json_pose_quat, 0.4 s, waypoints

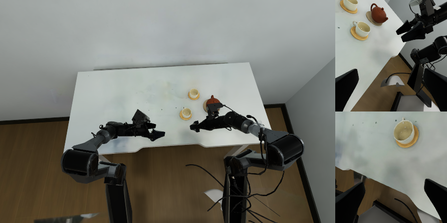R 203 -140 125, 26 51 -82, 29 -85 -43, 100. L 174 79 178, 13 -87 -47, -67 -43 61, 100. Camera -186 48 1072, 45 -3 -89, -7 -100 -1
{"right": {"position": [0.203, -0.140, 0.125], "rotation": [0.247, -0.948, -0.110, -0.167], "gripper": 0.100}, "left": {"position": [0.174, 0.079, 0.178], "rotation": [0.457, 0.811, -0.279, 0.236], "gripper": 0.100}}

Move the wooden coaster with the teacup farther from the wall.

{"right": {"position": [0.301, -0.100, 0.095], "rotation": [0.066, -0.989, -0.057, -0.116]}, "left": {"position": [0.205, 0.174, 0.160], "rotation": [0.273, 0.825, -0.408, 0.279]}}
